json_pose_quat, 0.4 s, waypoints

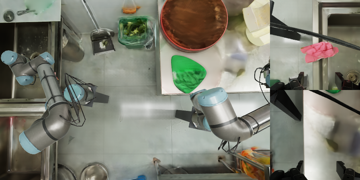R 328 -706 224, 0 0 -100, 98 21 0, 70. L 114 745 151, 0 0 -100, -20 98 0, 65. Camera 6 3 1378, 8 5 -100, 20 -98 -4
{"right": {"position": [0.328, -0.706, 0.224], "rotation": [0.002, -0.629, -0.777, 0.000], "gripper": 0.070}, "left": {"position": [0.114, 0.745, 0.151], "rotation": [0.002, 0.101, -0.995, -0.001], "gripper": 0.065}}

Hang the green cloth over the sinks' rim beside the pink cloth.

{"left": {"position": [0.262, 0.731, 0.181], "rotation": [0.001, -0.004, -1.000, -0.002]}}
